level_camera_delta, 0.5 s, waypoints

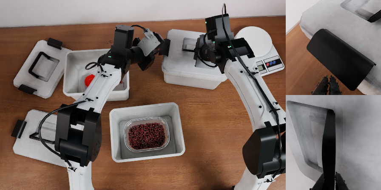R 160 737 417, -18 85 50, -15 48 -87, 7. L 17 775 445, 67 58 46, 53 5 -84, 0. Camera 913, -4 94 33, 100 4 0

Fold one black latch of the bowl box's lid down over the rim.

R501499498500501499493 L500492502502500500500
